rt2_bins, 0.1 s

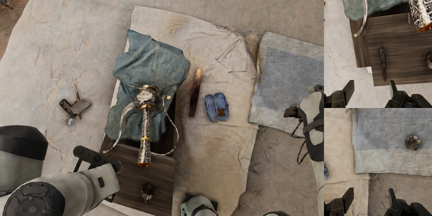R 526 -724 222, 1 3 -100, 1 -100 -3, 63. L 99 -53 423, -13 2 -99, -10 -99 -1, 65. Camera 277 -207 1045, 16 5 -99, 27 -96 0

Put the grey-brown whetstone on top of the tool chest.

0 113 143 138 128 127 128 71 130 151 125 128 132 123 68
